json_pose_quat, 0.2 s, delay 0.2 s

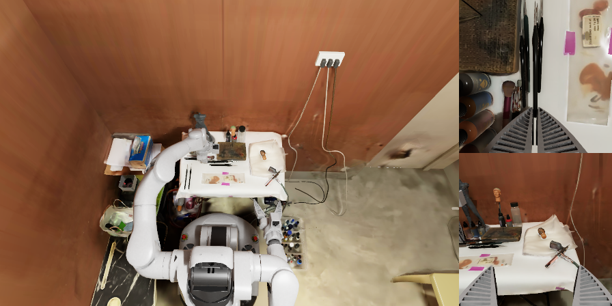R 355 -247 154, 93 3 -38, 1 -100 -5, 119. L 644 94 50, 11 -5 -99, -99 -5 -11, 4. Camera -115 -44 1391, 52 0 -85, 2 -100 2
{"right": {"position": [0.355, -0.247, 0.154], "rotation": [0.023, -0.830, 0.010, -0.557], "gripper": 0.119}, "left": {"position": [0.644, 0.094, 0.050], "rotation": [0.023, -0.722, 0.689, -0.058], "gripper": 0.004}}

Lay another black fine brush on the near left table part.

{"left": {"position": [0.643, 0.096, 0.052], "rotation": [0.023, -0.726, 0.685, -0.058], "gripper": 0.000}}
